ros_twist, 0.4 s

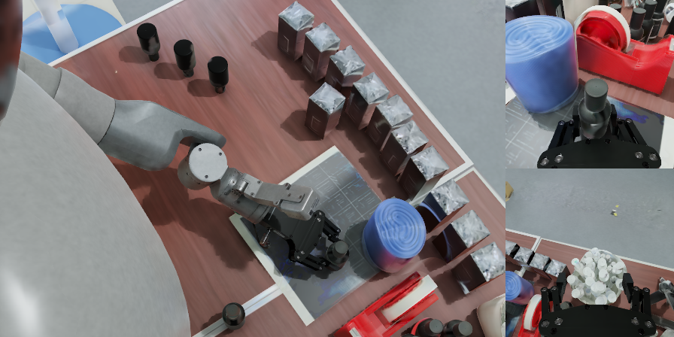R 467 -327 315, 79 23 -57, 27 -96 -2, 69. L 360 -56 37, 46 -80 -38, -86 -50 0, 32. Camera 125 -184 974, 20 32 -93, 85 -53 0

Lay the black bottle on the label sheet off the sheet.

right_twist: {linear: {x: 0.000, y: 0.000, z: 0.000}, angular: {x: 0.00, y: 0.00, z: 0.00}}
right_gripper: {position: 0.069}
left_twist: {linear: {x: 0.000, y: 0.001, z: 0.024}, angular: {x: 0.03, y: 0.00, z: 0.01}}
left_gripper: {position: 0.000}
